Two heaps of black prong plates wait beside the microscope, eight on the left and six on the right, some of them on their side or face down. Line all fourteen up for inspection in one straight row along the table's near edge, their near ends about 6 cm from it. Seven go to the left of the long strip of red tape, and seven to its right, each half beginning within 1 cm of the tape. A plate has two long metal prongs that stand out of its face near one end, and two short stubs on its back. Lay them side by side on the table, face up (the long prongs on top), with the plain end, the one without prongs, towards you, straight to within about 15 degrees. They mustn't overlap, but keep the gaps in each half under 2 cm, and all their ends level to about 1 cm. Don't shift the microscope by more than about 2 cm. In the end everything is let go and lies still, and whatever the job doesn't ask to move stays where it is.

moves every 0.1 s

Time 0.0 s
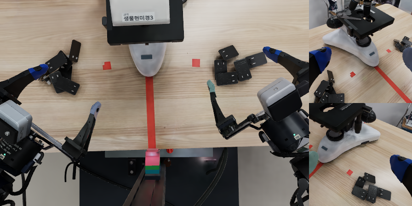C586 R529624275451534580583491555102e560591180 L464618266557523579581495442102e427589175

R503505501489504506460 L497507504494500500460
R507509503478508511460 L493514508488499500460
R512513508472512514460 L489521515485498500460
R516517512469516515461 L485530519483498500460
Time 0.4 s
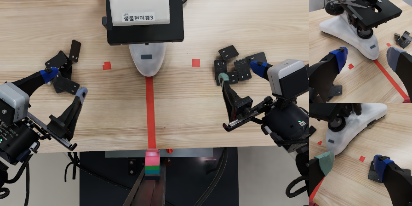C586 R531631275454554570589525539048e561593184 L461625270557536574582483446048e425591180

R520521514469519514474 L483534522484498500460e485511531
R522524515469522512489 L482534522484497501476e487510532
R523525516469524510500 L481535522484497501492
R522524516470525510500 L482534522484496501500
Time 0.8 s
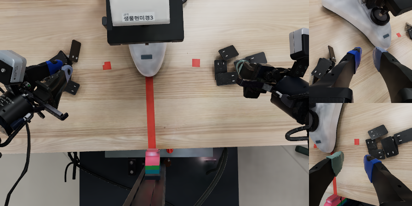C586 R539643278463578551588547491030e562600197 L455638278554552566584471454017e420596192

R522524517471528508500 L481535522484496501500
R522525517472530505500 L482534523485496501500
R521524517473531503500 L482534523484495502500
R520524516473532501500 L483534522484494501500
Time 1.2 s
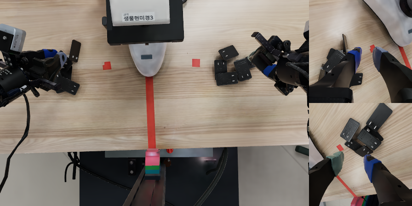C586 R548656282477594525569534437030e558604214 L447652287550567555587463467017e421601206

R518521515474533498500 L484531520485494501500
R513519515476534498500 L485529518485494501500
R497512514482531502500 L491520513487495501500
R488506513488523503500 L494513509489495501500
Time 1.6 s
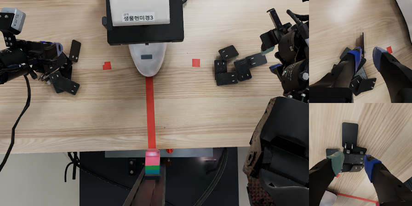C586 R556664284493600499538502407030e539607234 L442662293545577545589459481017e424603218

R490500511496512503500 L497507504494497501500
R492498508500504503500 L500503502
R499499502 L501502499
hold
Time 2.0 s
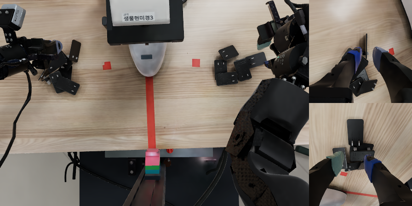C586 R554663286491600498532501405030e533605239 L441663294544579543590459484017e425603221

hold
hold
R499512499501501502500 L507512504499500498500
R497525498503501503500 L513522509498500497500
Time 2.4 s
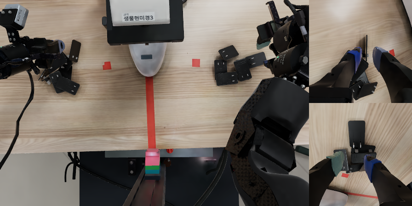C586 R554666287490599500531503405030e533604240 L443666295545578543589457485017e426603223

R496528496 L514523510
R496526496 L511520510
R496520498e498495508 L507515508
R497513500e498495509 L506511505
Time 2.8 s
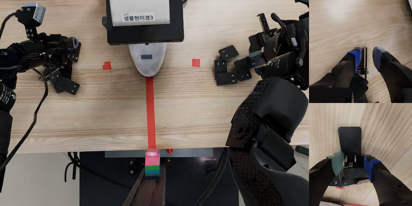C586 R553676285489599500530503405030e533604241 L447673298546578542589456485017e432604231

R498505503501501501492 L502505503500500500493
R497501501500500501492 L501501501500500500493
R500500501500500500484 L499500501501500500487
R500499501500500500487 L500500501501500500491
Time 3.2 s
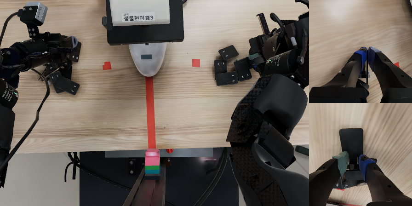C586 R553677285488599500530504405016e533603242 L448674299546578542588456485002e433604232

R500491501500500500494 L502492502
R501482501501500500495 L504484504
R502477500501500499495 L504476506
R501476498500500499495e487500500 L501473505
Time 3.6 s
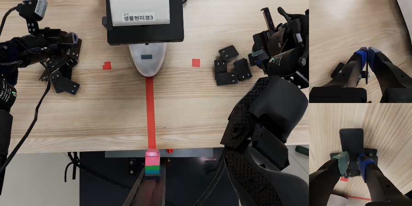C586 R553669285488599500530504405015e531604241 L449668300546579541589456485002e431604230

R500486499500500499504e490498502 L500483503
R497495502 L500493502
hold
hold
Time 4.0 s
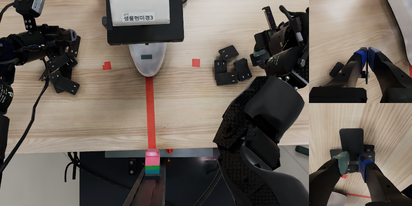C586 R553667285489599500530503405015e529604241 L450666300546578542588456484002e430604228

L498499501
L498499500
hold
hold
hold
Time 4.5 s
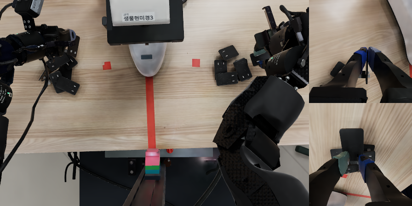C586 R553667285489599500530504405015e528604240 L449665300546578542588456485002e430604228

hold
R498499498503487499500 L502497498504508502500
R496497497507475498500 L505494494507516505500
R491495490510467496500 L510488487511523508500
R486493486511463494500 L516483481514527508500
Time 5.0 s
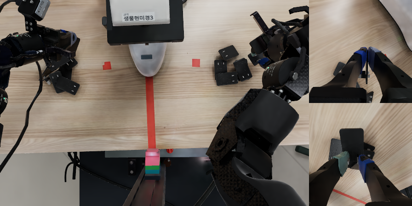C586 R550664285490599509563514423015e526607234 L452661297550577540585466460002e427603225

R483493483512461492500 L520482476515528508500
R481493482512461491500e503514449 L521483475515528508500
R481495480510461489500e512512446 L523485473515528507500
R485497476508459486500 L523486472516527506500e479485488
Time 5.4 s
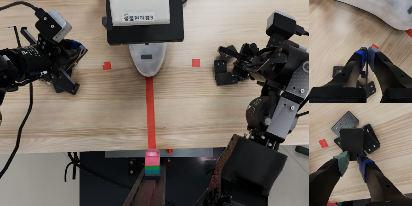C586 R541660280492597523595514473015e527611217 L460654288555575537565489425002e421601218

R483498477507460486500 L523491471516527506500e479483492
R481498479506460486500 L522496470516528507500
R480500479503460485500e533496465 L524500469516527506500
R481502479501460485500e540494472 L524503469516527505500
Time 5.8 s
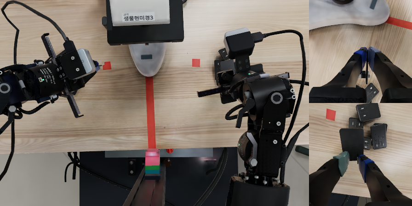C586 R533658273496596529596496529015e533611204 L468653277560572533532516407002e415596214

R482505478498458484500 L523508470516526504500e492491501
R481507479496459485500 L522512471517525504500e494493504
R480509481494459487500 L520517472518525505500
R481511482493459487500e529495510 L520519474517524504500
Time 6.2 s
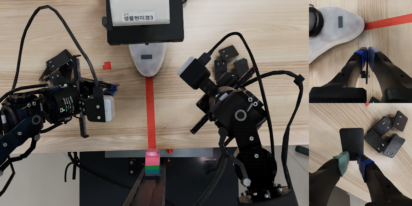C586 R525661265499597523562482577015e543609201 L477658266566569529495542410002e414594214

R482514483491459488500e529496518 L517522477516522503500
R486516484490458488500 L515524481515521503500
R487518487489459490500 L510524486513518503500
R488520487489459491500 L507523490512515502500
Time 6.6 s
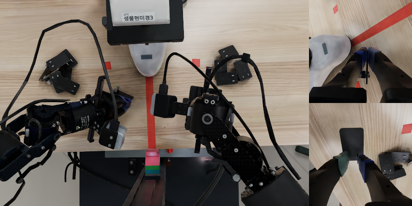C586 R517667257503599510506490599015e551608210 L482667259571566525470560426002e417598216

R494522493492466493500 L503522494508510502500
R502522498496472493500 L501520496504506501500
R506518501499485495500 L500515499502502501500
R505514501500495497500 L499512499
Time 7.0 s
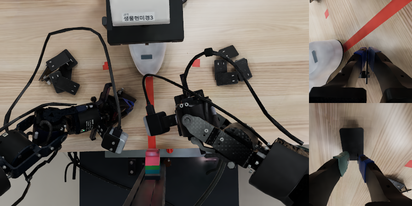C586 R515675255506600506474495596015e556605223 L483673259571566525465564432002e420600217

R505509500e504495512 L500506499
R503504499e505495510 L500503498
R504501501 L501502498
R505501500 L501501499
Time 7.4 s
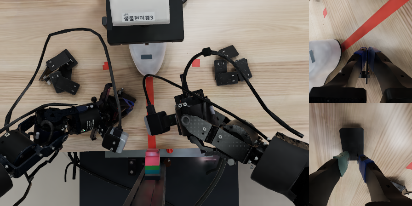C586 R515676255506600506473496596015e556604225 L483674259571566525465564432002e421601217

R503502499 L501501498
R503502499 L501501498
R502501499
hold
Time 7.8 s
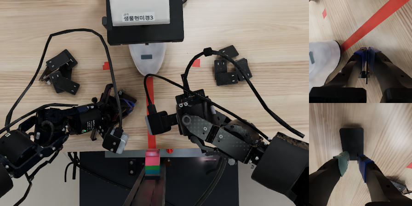C586 R516676255507600506474496596015e556604225 L483674258571566525464564432002e421601218

hold
hold
hold
R500501499499500500514 L500502500500501500514
R501502500499500500513 L500503500500501500513
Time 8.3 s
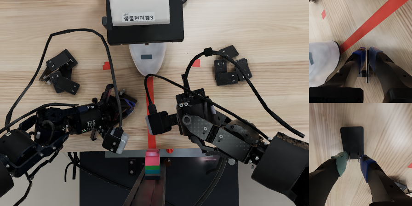C586 R516676255507600506474496596023e557604226 L483675258571566524463564432009e420600217

R500493500500502501508 L492493498500500500509
R498483499501504501500e509492509 L485483496
R497482492501518501500e508495502 L485483496490485502500
R499485489503531501500 L490487499480471503500
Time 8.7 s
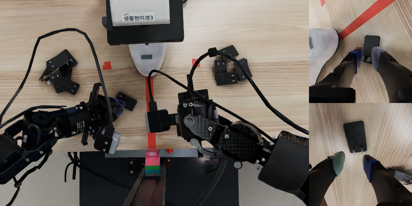C586 R516671254508599506492494600027e558603226 L477671257565571527473555421013e416597214

R497488483502537503500 L496488497479467501500
R497490480501538503500 L496490499480465501500
R498490486501538503494 L494492498481463501508
R496490492501538503494 L495491499484462500508
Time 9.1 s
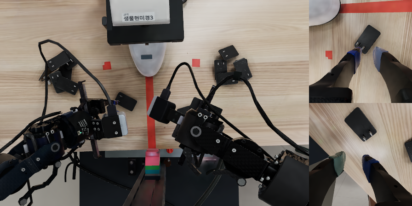C586 R518667249509599505547491588023e558605218 L474668257547581535520530406019e417598206

R495490501502538503500 L498491499487461498500
R494491507502538503500 L496492500488460497500e520511472
R496492514502537502500 L496493500490460496500e524512471
R496493517502536502500 L496493500493459496500
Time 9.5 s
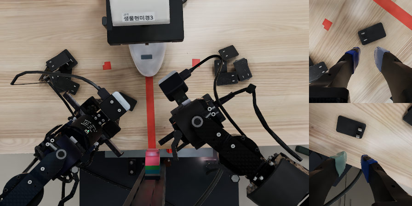C586 R517664252509600503586491551021e553607216 L472666258526586544570515430021e425602196

R497496513502529502500 L498495499495467496500
R497497509502522502500 L500497499497475496500
R498498504500512501500 L498499500499487498500
R498499501500503500500 L500499499499496499500
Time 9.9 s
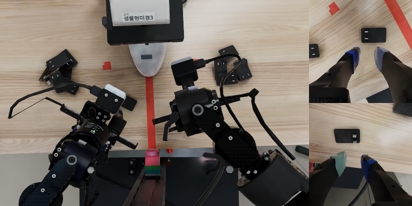C586 R516663256509600502596491527021e550608216 L472665258517586547587509452021e432604192

hold
hold
R498500500 L498499500
R498500500
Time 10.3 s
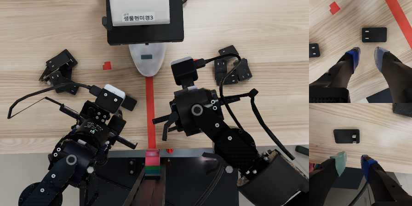C586 R516663256509600503596491527021e550609216 L472665258516586547588509453021e432604192

hold
hold
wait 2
R501513501 L503511505
R502526501500499500500 L506523509501499500500
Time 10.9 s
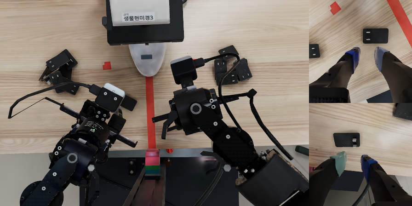C586 R516666257509600504596490527021e549609216 L472667260516586548588509454021e433605192

R503529499 L506527511
R503526497 L505525509
R502519499 L503518509
R501514499 L504513506
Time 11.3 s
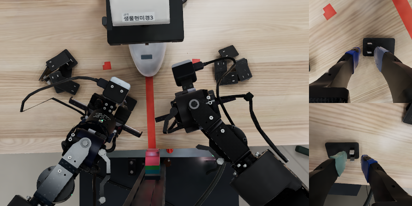C586 R517675257509600503596490528021e547609215 L473675263515586549589510455021e437608196

R500507499499499500492e493502496 L503507502499500500493
R500502499499499500492e494502496 L503503500499500500493
R499500499500501501488 L502500500500501500488
R500500498500500501492 L501500500500501500491
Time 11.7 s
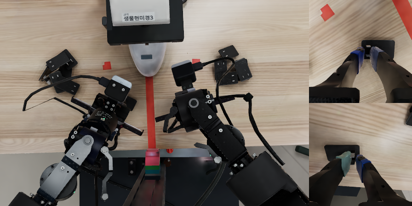C586 R517676257509600503595491528007e546610214 L474676264515586548589510455007e438609197

R500492499 L501492500
R500483499 L501484500
R500476501 L502476501
R502474501 L501474500
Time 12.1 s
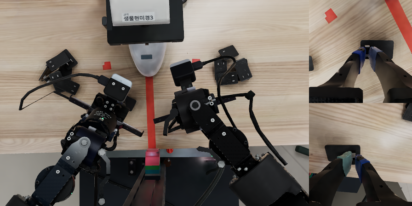C586 R516669256508600502595492529006e547610214 L475670263516587547588509454005e437608196

R502484502501500500507 L500483501501500499507
R501495502 L499494502
R502499501 L498500500
R502499501
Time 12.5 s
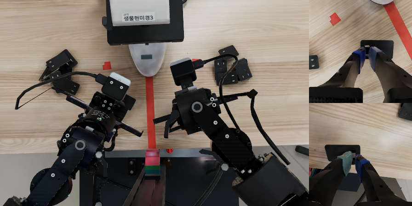C586 R516667256507600503595492529006e548609214 L475667264516586548588509454005e436607196

R502499501
R502500500
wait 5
R510496500 L507499498498511501500
R521493500 L514499496496521503500
